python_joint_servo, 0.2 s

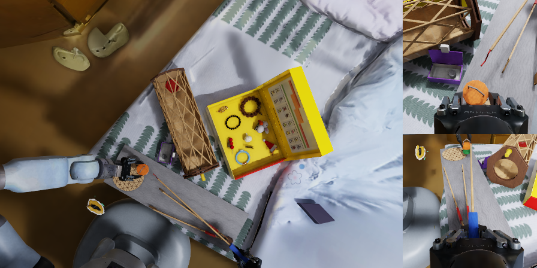R joints -120 18 78 102 35 1 -73, 297 -345 170, 15 69 -71, 98 -21 0, 18. L joints -64 -38 129 -119 -78 13 8, 380 140 106, 19 -47 -86, -92 -38 0, 49. Camera 570 -40 1460, 5 3 -100, 49 -87 0
right.servo_j([-2.093, 0.317, 1.360, 1.789, 0.607, 0.021, -1.273])
right.gripper.move(0.018)
left.servo_j([-1.122, -0.665, 2.259, -2.078, -1.367, 0.224, 0.140])
left.gripper.move(0.049)

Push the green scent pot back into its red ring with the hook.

right.servo_j([-2.132, 0.335, 1.395, 1.807, 0.603, 0.027, -1.276])
right.gripper.move(0.000)
left.servo_j([-1.115, -0.669, 2.255, -2.071, -1.369, 0.222, 0.142])
left.gripper.move(0.005)
